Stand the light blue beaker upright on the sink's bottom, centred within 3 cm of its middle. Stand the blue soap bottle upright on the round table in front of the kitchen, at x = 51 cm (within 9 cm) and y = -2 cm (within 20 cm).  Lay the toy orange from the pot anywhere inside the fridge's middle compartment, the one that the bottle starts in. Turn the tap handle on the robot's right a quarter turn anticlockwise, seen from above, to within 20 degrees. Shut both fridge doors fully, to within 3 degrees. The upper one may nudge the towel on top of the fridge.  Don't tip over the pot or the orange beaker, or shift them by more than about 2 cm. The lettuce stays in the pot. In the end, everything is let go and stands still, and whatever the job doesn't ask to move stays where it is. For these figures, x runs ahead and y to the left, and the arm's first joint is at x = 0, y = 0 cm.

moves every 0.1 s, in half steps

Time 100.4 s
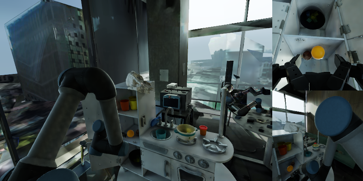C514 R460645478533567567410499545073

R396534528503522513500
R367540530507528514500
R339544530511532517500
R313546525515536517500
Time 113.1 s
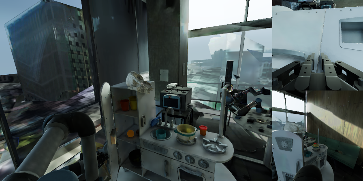C514 R436670455570520568515402514015

R546498495
R538498495
R539498498
R541500500
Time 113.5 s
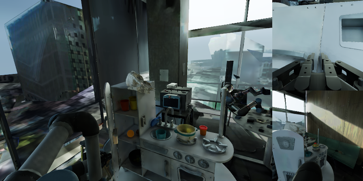C514 R442670455571520568515402514015

R542500503
R544500503
R538500504
R538500506
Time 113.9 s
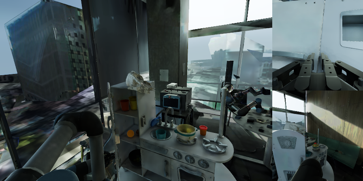C514 R447670455571520568515402514015

R539500508
R541500510500498498500
R543500511
R537500510
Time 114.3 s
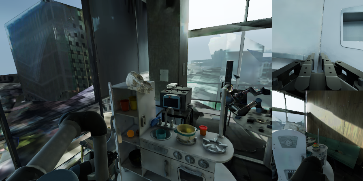C514 R452671456570520568514402514015

R536500513502498498500
R536498515503500496500
R539498518
R541498521505500495500
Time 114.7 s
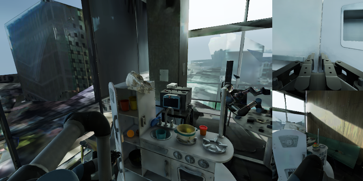C514 R457671458571518568513402513015

R533500517
R535500519505498495500
R534500521505498495500
R536500524505498495500
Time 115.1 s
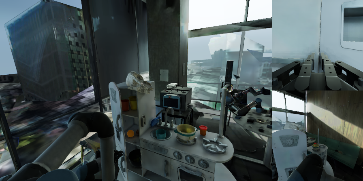C514 R461671460571515569511401511015

R538498526505500495500
R531498521503500495500
R530498522503500495500
R532498525505500495500
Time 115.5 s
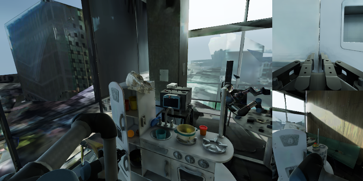C514 R465671463571513569509401509015

R533500529506498493500
R534500532506498493500
R529500526505498495500
R527500528505500495500
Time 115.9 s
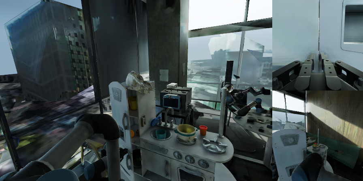C514 R470671467571509569506400506015

R527498528505500495500
R527498530505500495500
R525500530505500495500
R523500529503498495500
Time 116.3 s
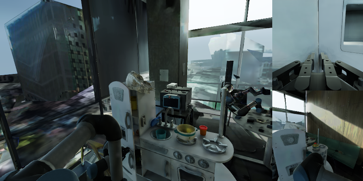C514 R473671470572506569504400504015

R518500524
R516500524503498496500
R514500521
R512500521503500496500
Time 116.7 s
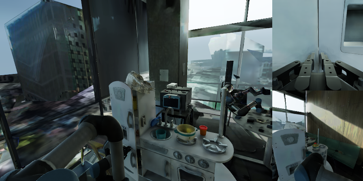C514 R475671473572503570503400502015

R512500521
R511500518
R511500518
R509500516500500498500
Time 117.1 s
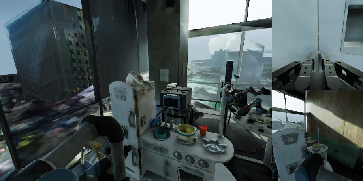C514 R477671475572502569502400501015

R507500516
R507500514500498498500
R504500511
R504500509
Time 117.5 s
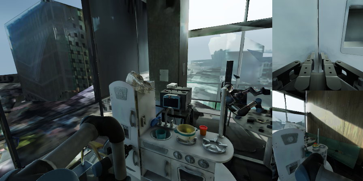C514 R478671476572501570501400501015

R502500509
R502500509
R502500509
R502500509
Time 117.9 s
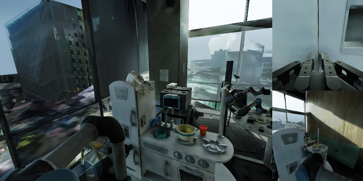C514 R479671477572501570501400500015

R502500509
R502500509
R502500509500500498500
R502500509
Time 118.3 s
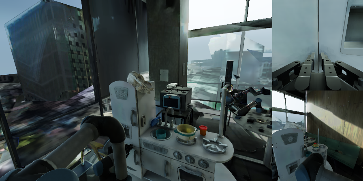C514 R479671478572501570501400500015

R502500509
R502500509
R502500509
R503500507
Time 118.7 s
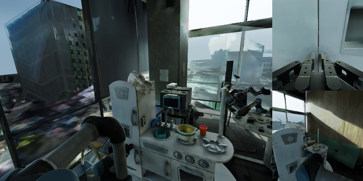C514 R480671479572500570500400500015

R501500506
hold
hold
hold
R493492494498500500540
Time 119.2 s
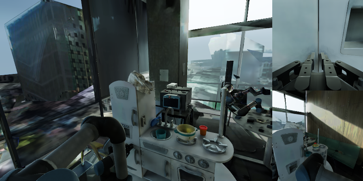C514 R480671479572500570500400500015

R488484487498500500540
R484478480498500500540
R479470475500498500540
R477466473500498500540
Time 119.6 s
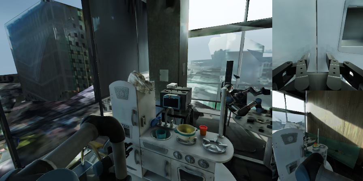C514 R479670478572500569500400500037

R475464470500498500540
R473462470500498500534
R473460470500498500530
R478468477500500500526
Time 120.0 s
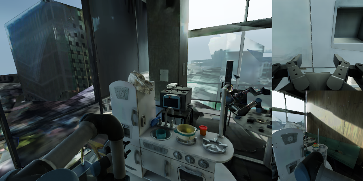C514 R476666473572500570500400501075

R480464480500500500516
R481462482
R481458482
R480454480
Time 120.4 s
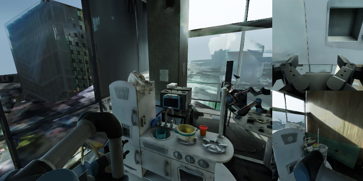C514 R474663471572500569500400501085

R480452480
R480452480
R480450480
R480450480
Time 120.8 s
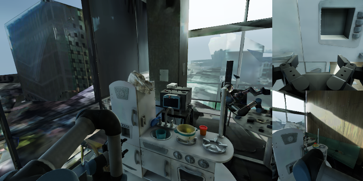C514 R473658468572500569500400501085

R483460484
R486470489
R491480494
R492486498
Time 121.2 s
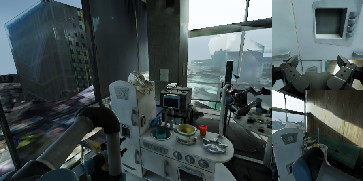C514 R471654466572500569500400501085

R494490501
R498494502
hold
hold
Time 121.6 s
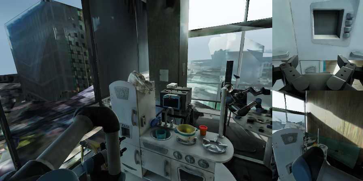C514 R470653466572500570500400500085

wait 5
R500504500
R500504498
hold
hold
hold
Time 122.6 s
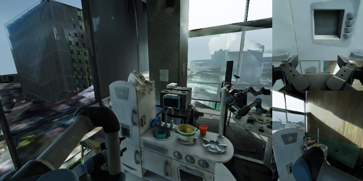C514 R471653466572500570500400500085

hold
hold
hold
hold
